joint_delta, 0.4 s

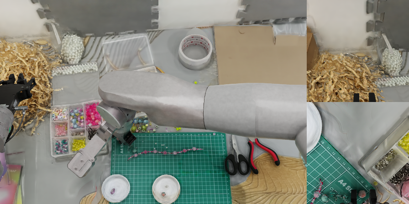R joints 77 -9 -104 -63 5 24 61, 392 137 23, 6 13 -99, 69 71 13, 18. L joints 9 53 -3 -115 -65 37 23, 506 353 162, 87 -1 -50, -1 -100 -1, 13. Camera 114 73 859, 40 -4 -92, -10 -100 0

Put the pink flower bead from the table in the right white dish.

R490494494513497493493484 L500500500500500500500501
